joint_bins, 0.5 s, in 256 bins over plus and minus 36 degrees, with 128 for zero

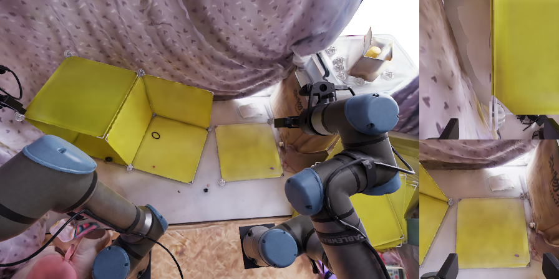R joints -73 -54 -112 -79 83 16, 368 -330 524, 46 0 -89, -1 -100 0, 88. L joints -43 -111 -70 -88 88 67, 551 646 410, 5 -2 -100, -35 -94 0, 87. Camera 64 -7 1098, 41 -8 -91, -9 -99 5

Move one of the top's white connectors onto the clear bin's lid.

124 132 127 134 134 112 255 128 128 128 128 128 128 253
